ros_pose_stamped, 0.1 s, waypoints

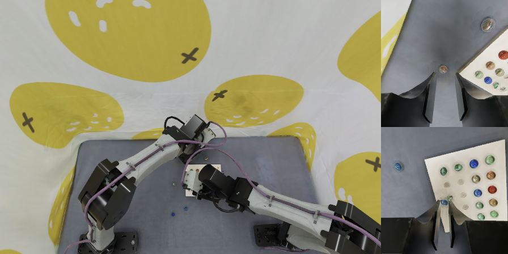R 159 -39 37, 15 51 -85, 96 -27 1, 13. L 300 27 36, 15 -22 -96, -83 -56 0, 30. Camera 66 26 851, 41 -3 -91, -5 -100 1
right_pose: {position: {x: 0.1588, y: -0.0392, z: 0.0371}, orientation: {x: -0.765, y: -0.581, z: -0.225, w: 0.164}}
right_gripper: {position: 0.0127}
left_pose: {position: {x: 0.3003, y: 0.0272, z: 0.0360}, orientation: {x: 0.876, y: -0.464, z: 0.119, w: 0.062}}
left_gripper: {position: 0.0301}

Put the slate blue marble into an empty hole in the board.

right_pose: {position: {x: 0.1727, y: -0.0121, z: 0.0490}, orientation: {x: -0.742, y: -0.582, z: -0.270, w: 0.194}}
right_gripper: {position: 0.0000}
left_pose: {position: {x: 0.3062, y: 0.0267, z: 0.0337}, orientation: {x: 0.866, y: -0.479, z: 0.128, w: 0.066}}
left_gripper: {position: 0.0303}
